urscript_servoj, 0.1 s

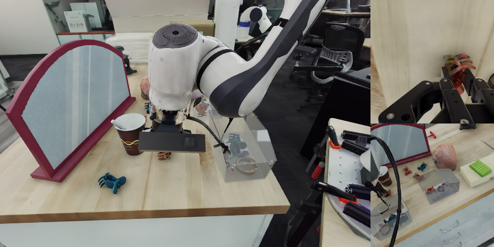R joints 21 32 13 -111 -42 145 118, 556 332 22, 27 -14 -95, 77 62 13, 23. Camera 271 629 393, 48 -67 -56, -82 -57 -1
servoj([0.3741, 0.5513, 0.2276, -1.9449, -0.7258, 2.5375, 2.0645])
rq_move(189)

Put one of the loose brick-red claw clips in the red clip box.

servoj([0.3746, 0.5445, 0.2274, -1.9518, -0.7321, 2.5438, 2.0731])
rq_move(255)
